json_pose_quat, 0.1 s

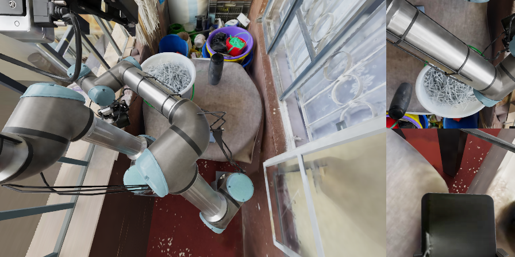R 317 398 185, -12 -7 -99, -49 87 0, 66. L 258 142 714, 47 2 -88, -1 100 2, 88. Camera -21 -46 907, 38 5 -93, 7 -100 -3
{"right": {"position": [0.317, 0.398, 0.185], "rotation": [0.066, 0.252, -0.965, 0.018], "gripper": 0.066}, "left": {"position": [0.258, 0.142, 0.714], "rotation": [0.242, -0.001, 0.970, 0.010], "gripper": 0.088}}

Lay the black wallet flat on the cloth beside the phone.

{"right": {"position": [0.319, 0.321, 0.235], "rotation": [0.054, 0.164, -0.985, 0.007], "gripper": 0.025}}
